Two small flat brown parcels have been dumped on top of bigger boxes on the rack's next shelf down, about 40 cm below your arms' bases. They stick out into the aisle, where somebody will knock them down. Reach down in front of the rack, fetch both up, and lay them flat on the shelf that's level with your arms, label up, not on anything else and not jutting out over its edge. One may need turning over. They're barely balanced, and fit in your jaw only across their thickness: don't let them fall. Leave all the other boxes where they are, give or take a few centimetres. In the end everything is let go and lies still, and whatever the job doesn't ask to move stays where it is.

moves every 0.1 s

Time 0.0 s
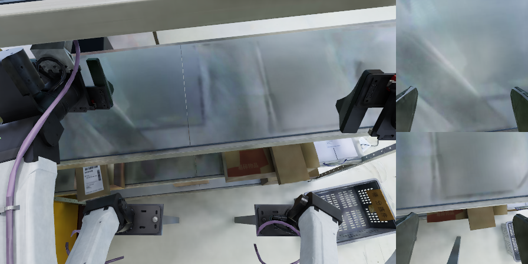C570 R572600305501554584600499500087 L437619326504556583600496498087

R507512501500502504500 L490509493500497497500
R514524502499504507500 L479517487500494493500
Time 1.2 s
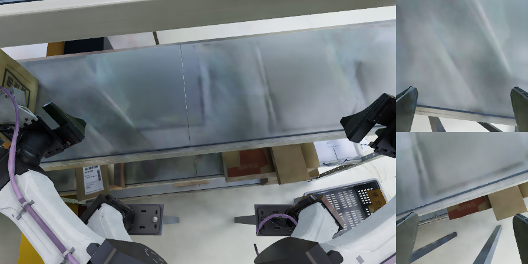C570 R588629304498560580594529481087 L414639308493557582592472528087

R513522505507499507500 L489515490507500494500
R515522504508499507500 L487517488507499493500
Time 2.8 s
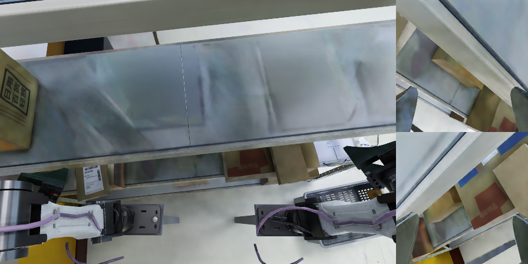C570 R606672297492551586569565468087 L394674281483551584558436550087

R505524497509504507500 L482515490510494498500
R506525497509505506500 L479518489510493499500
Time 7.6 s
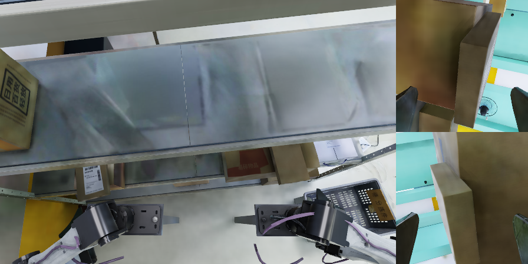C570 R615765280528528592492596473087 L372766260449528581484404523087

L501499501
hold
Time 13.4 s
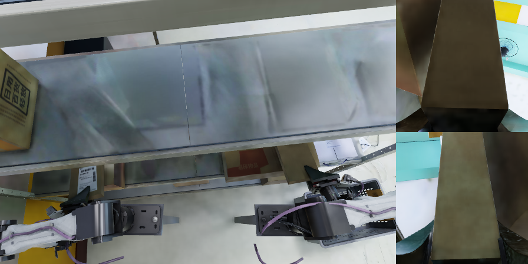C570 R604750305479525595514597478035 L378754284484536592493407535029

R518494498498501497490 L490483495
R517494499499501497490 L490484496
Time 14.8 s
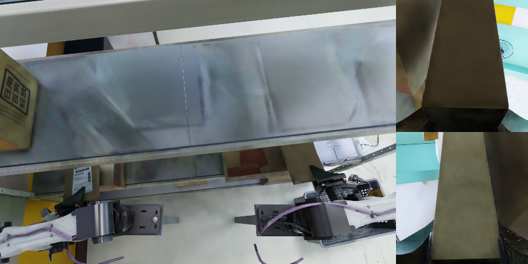C570 R609749304481527594517596476035 L375750282483534593492406533029

L501502500
L501502500
hold
L501502500
hold
L502501501
R509480496498498493490 L499480492494500499490
R520459492495497487490 L496460483489499498490
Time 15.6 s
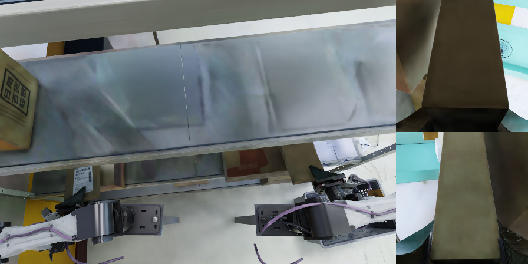C570 R607747304481528594517595475035 L378748283484535592489406534029

R531443487491495480490 L490443474484498498490
R545437484489495473490 L476438466480497501490
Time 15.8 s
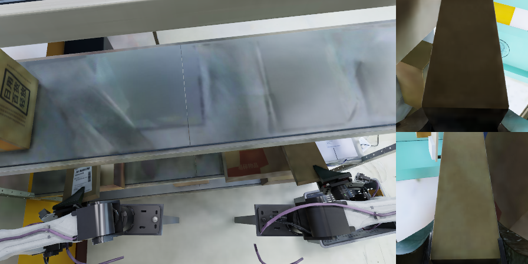C570 R611738302482533592525593472035 L379737280484540590485409538029

R545443481487494471490 L474442464478498502490
R536450479485494473490 L485447465477498500490
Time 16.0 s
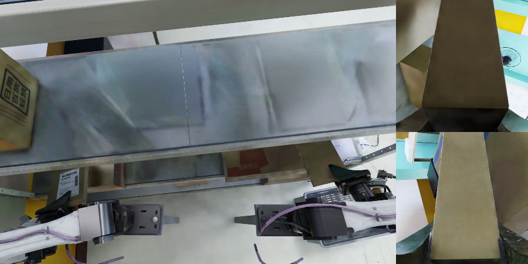C570 R621728300487541590541585468035 L372727274480547586489412546029

R524456477483494477490 L502449468479498495490
R520458476483494478490 L512449470480498492490
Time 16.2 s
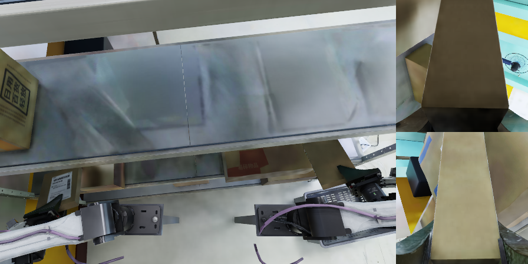C570 R624720297490548587551578463035 L372717271479554581487416552029

R521457475482494478490 L515447470481499492490
R525456475482494476490 L514444470482499494490
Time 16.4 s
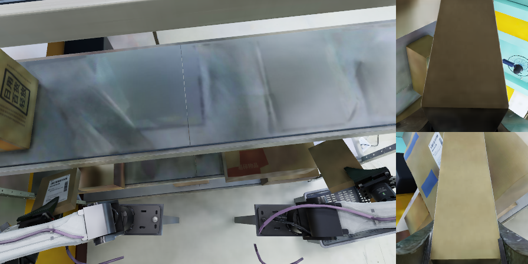C570 R627714294494556583560568459035 L374708267479560577483420558029

R525456475482493476490 L514443471482500495490
R523457475482493477490 L518443472483499495490
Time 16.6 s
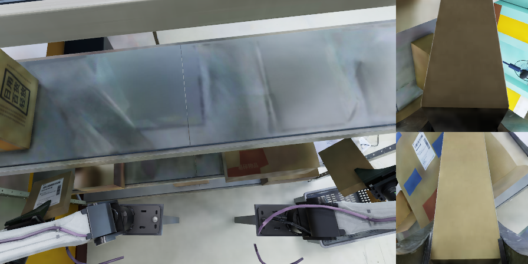C570 R632706292500562579569557456035 L374698263478565573483424562029

R520459474481494477490 L520444473484499494490
R518460474481495477490 L522445474484499494490
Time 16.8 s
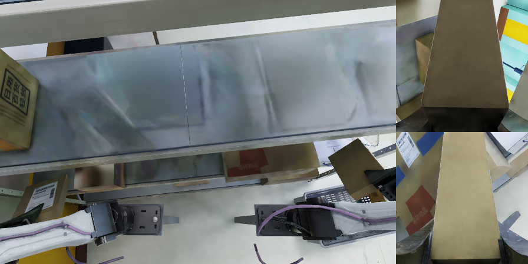C570 R635700289505567574576545454035 L375688260476569569483427566029

R518460475480495477490 L521444474485499494490
R522460476480495476490 L522443475485498494490
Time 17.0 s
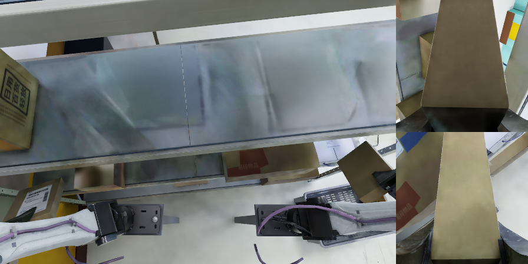C570 R638693286512572569581533452035 L377679257475572565481431570029

R522459477480495475490 L523442477485498494490
R521457478480495475490 L521439478484498495490
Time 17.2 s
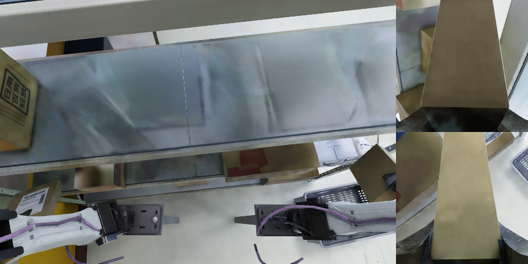C570 R642687283520575563585520451035 L380670255475575561479434572029

R520455480481495474490 L520436482484498497490
R521453483481494474490 L523435486484498498490
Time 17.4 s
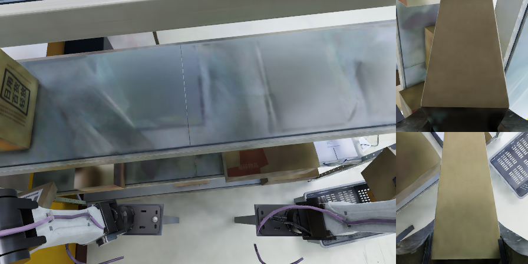C570 R644680280527576558587507451035 L381660254473578557479437575029

R520451488481493473490 L529437494485498497490
R519450491482493472490 L533439501486498496490
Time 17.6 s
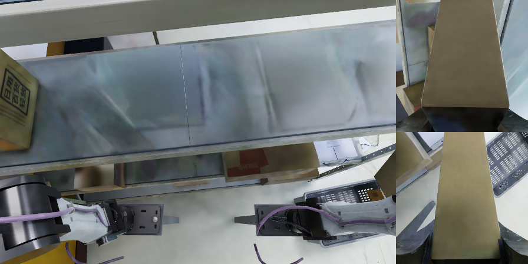C570 R646675279533577555588497452035 L383653254472579554480440577029

R517447495483492471490 L537444511488498494490
R516445498484492470490 L539447519489499494490
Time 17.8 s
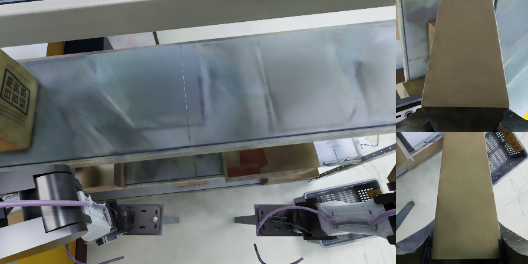C570 R647668279540576552588484456035 L388644256471581551479442579028

R515449503487491472490 L539458525491501493490
R513453505489491474490 L536467525493501494490
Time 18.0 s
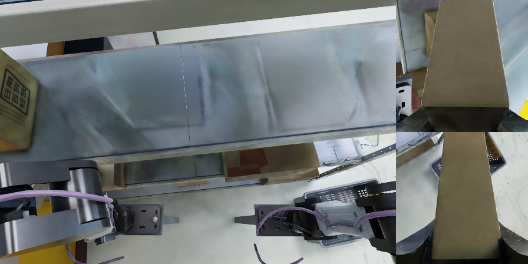C570 R648661280546573551588472461035 L393637262474582551481444580028

R512457507490491475490 L533475523493501494490
R511467504492494480490 L521483512493499496490
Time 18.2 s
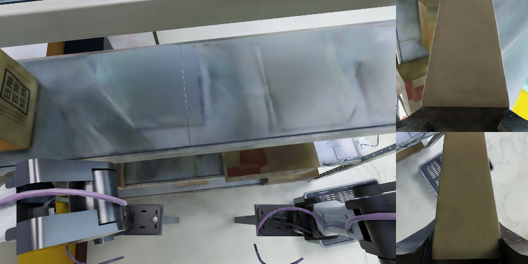C570 R648656282549570551587463467035 L400633269479582553481443580028

R511465508493493479490 L519486513494500497490
R512462512494492477490 L519487516495501498490
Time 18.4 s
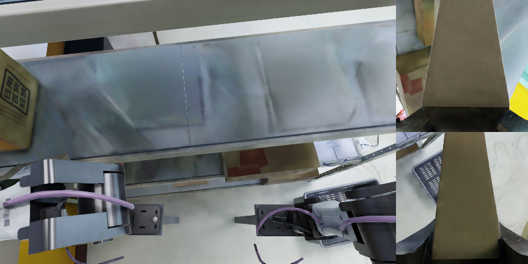C570 R647654284550569552586459470035 L403631272482582554481443580028

R511458516494490475490 L521487522495504499490
R511453522496487473490 L524489526497504498490
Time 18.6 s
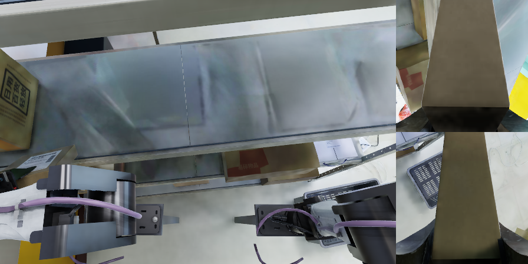C570 R646653286550568554586456475035 L406630276485582555483443580028

R512451526497486471490 L524493527499504497490
R512456524498487473490 L519497522499502497490
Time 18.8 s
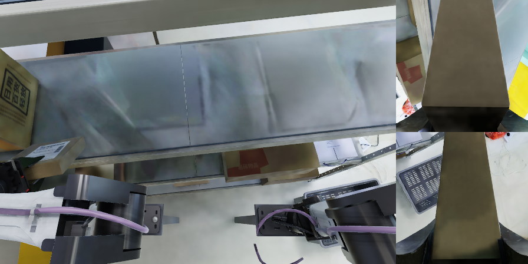C570 R645648290551564557584449482035 L411628283491582557487442581028

R510457530499484472490 L517501525501503496490
R508456535499482471490 L515502529503504497490
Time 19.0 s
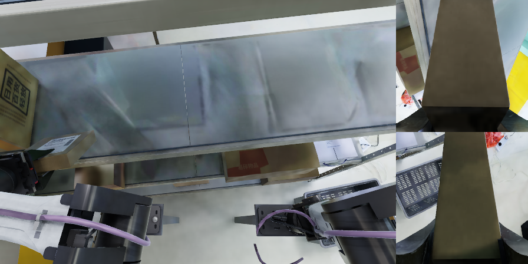C570 R644647292551562559583445486035 L414629286496581558487442580028

R508459531500484473490 L508501524503502500490
R505458535502482473490 L502502527506502502490
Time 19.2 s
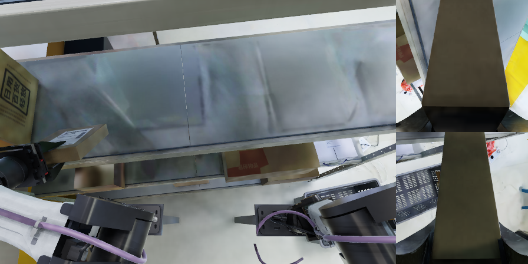C570 R643645298549559564579439495035 L420630291505580560487441580028

R504458539503480471490 L498503532508503503490
R500460547503477470490 L496506539510505503490
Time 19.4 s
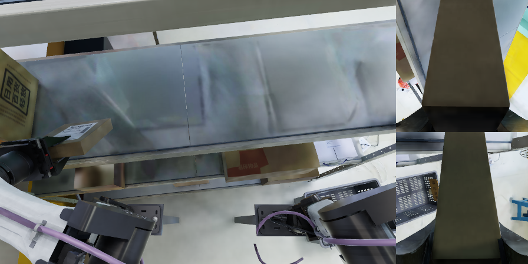C570 R641644303546557568576435502035 L422631296509578563488438578028

R497461552503475469490 L495506543512505503490
R502462538504481473490 L488502533510501504490
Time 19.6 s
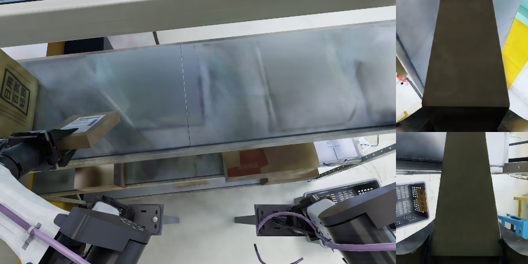C570 R639642309543553573570429510035 L424633301514574565490435576028

R498467540505480474490 L483503534511501505490
R496473542504480474490 L481503537513502506490
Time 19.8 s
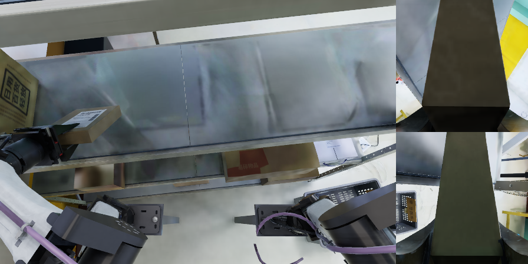C570 R638641312540550576566426514035 L423634303515572567489433574028

R498475537504483476490 L483503533511502507490
R496478539504482476490 L483504534513502507490
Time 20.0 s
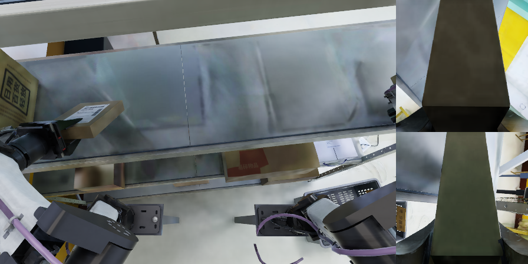C570 R634642319534548581560422521035 L423637309519568570490430571028

R495479540505481475490 L481503537515502509490
R496478537505483476490 L481502533514502509490
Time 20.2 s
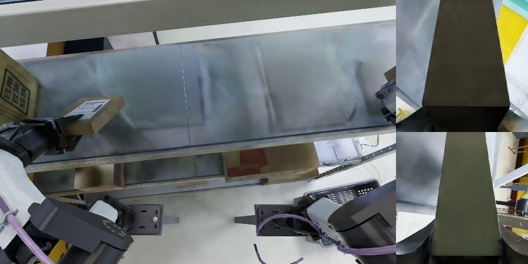C570 R632643323529547584554420526035 L423639312520565573490427568028

R493481539506482476490 L481503535515502509490
R491482540507482475490 L479502536517502510490
